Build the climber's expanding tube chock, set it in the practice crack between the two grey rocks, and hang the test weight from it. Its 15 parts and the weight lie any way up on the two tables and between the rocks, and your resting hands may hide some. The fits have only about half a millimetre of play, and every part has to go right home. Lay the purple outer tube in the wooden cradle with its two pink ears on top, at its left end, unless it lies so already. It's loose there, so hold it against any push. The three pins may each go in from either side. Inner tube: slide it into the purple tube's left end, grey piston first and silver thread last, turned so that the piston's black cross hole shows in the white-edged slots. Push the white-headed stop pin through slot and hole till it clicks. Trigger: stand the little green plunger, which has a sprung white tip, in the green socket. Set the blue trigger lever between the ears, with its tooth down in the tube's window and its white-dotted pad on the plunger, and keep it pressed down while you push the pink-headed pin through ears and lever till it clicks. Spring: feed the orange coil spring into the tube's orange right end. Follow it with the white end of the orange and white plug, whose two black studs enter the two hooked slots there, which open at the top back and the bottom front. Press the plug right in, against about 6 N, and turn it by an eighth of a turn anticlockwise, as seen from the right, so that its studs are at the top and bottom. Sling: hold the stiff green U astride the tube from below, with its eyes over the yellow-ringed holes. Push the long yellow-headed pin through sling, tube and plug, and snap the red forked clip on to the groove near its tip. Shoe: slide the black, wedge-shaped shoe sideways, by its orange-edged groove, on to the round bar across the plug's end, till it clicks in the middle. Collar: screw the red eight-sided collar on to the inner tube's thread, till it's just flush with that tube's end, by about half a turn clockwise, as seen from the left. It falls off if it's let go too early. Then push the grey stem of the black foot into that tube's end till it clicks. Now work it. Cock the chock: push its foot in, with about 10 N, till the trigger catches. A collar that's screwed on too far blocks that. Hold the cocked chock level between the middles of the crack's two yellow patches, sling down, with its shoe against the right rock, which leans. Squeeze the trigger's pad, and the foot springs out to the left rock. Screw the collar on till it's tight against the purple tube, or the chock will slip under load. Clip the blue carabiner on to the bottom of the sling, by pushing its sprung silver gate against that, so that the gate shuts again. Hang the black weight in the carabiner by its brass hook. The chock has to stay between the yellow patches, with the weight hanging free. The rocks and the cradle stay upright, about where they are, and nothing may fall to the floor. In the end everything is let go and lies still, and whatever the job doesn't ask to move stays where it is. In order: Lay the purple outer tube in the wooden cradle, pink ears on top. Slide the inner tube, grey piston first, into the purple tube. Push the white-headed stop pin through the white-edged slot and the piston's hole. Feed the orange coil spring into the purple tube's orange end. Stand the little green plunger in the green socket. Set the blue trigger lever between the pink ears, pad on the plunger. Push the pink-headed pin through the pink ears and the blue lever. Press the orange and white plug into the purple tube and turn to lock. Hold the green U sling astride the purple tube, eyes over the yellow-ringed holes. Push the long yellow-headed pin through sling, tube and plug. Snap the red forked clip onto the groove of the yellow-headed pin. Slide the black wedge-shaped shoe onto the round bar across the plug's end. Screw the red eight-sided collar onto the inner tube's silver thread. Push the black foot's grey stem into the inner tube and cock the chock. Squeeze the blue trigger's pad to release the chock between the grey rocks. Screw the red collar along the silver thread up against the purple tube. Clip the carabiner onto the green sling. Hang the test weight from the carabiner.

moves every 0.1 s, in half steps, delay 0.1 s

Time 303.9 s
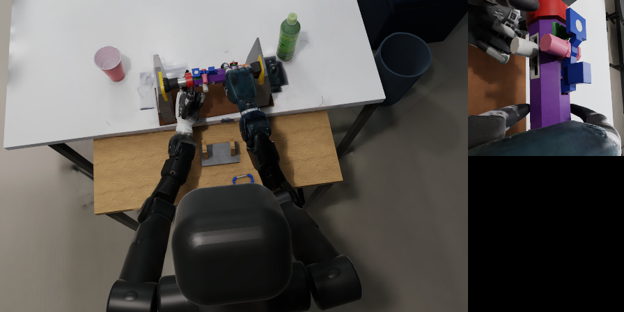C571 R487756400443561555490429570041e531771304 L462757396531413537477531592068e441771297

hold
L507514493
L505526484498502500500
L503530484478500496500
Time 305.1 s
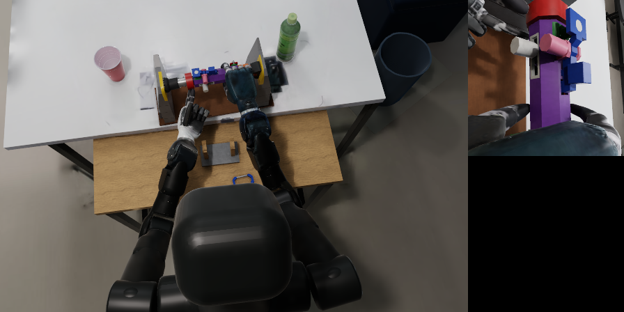C571 R487756400443561555490429570041e531771304 L463763390522445581484579559068e440779286

L494468499465498491500e490468543
L488470503463494493500e481458553
L479468508464494497500
L482464518470494495500
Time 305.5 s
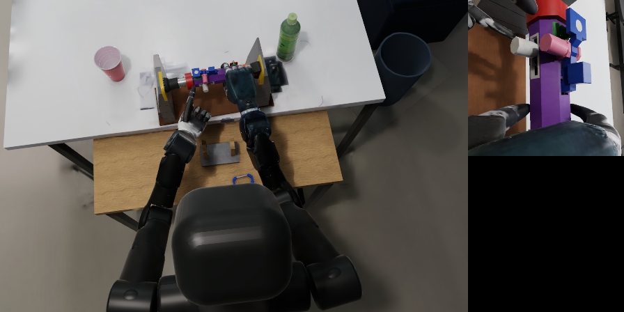C571 R487756400443561555490429570041e531771304 L467761389518470594494595531068e437772294

L451472530469492511500e361320592
L448462541489492515500
L476452542507496507500
L492478523506498503500
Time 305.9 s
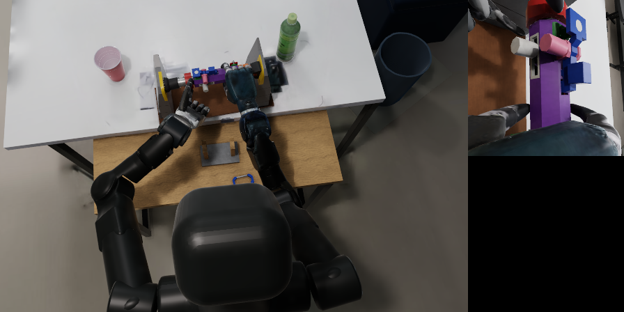C571 R487756400443561555490429570041e531771304 L463758392517488598494599513068e416748309

L497488510
L499490506
L499488506
L500488504
L498488504
L498490504
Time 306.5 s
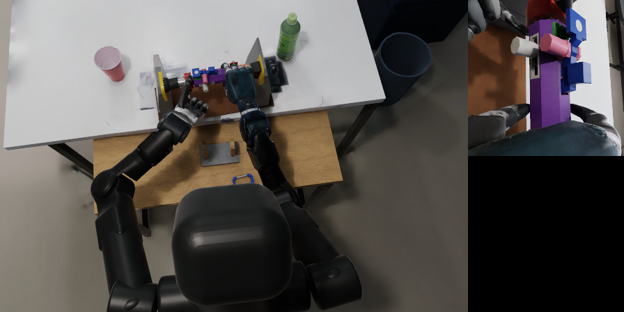C571 R487756400443561555490429570041e531771304 L462757394516487598493599514068e416747309

L498494504
L500496502
hold
hold
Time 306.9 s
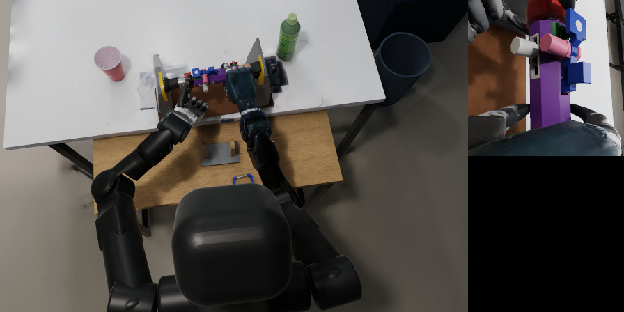C571 R487756400443561555490429570041e531771304 L462757394516487598493599515068e416747310

hold
hold
L494502501486498497493
L490504501472496495493
L491490505478498498487
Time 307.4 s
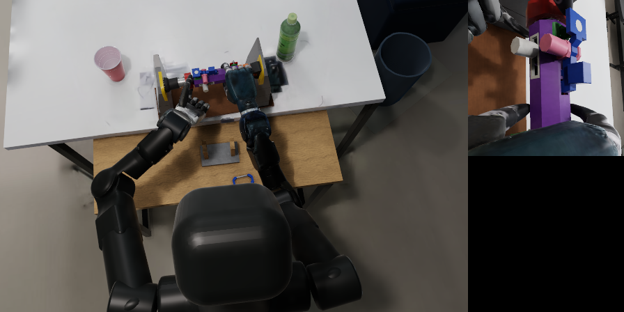C571 R487756400443561555490429570041e531771304 L463758394516493598496600508068e417745311

L489484509488498501487
L494494503494498499487
L496500500498500502487
L496500500500500502487
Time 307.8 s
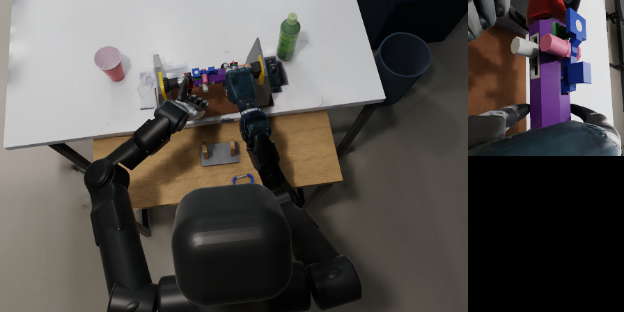C571 R487756400443561555490429570041e531771304 L462756394515501599497600499051e415736314

L496500500500500500487
L496500500500500500493
L496500500498500500493
L498502500512500503493
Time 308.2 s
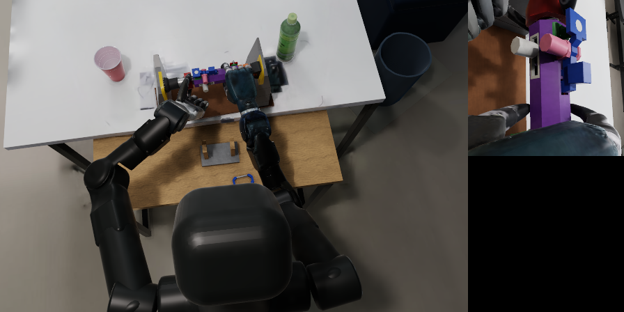C571 R487756400443561555490429570041e531771304 L462756394515501599497600499048e415737313

L498502498526500506490
L500506496543500508490
L503510494555502511490e491568465
L501514494561502514490
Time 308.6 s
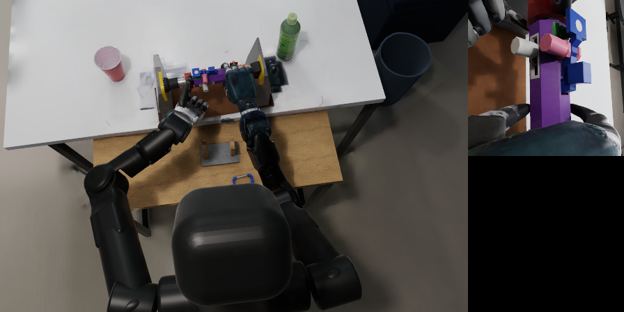C571 R487756400443561555490429570041e531771304 L463756395517480597491597522048e414742310

L497514494559500511490
L496514496559500511490e524588452
L494512497559500509490e541592451
L492516497558500507490
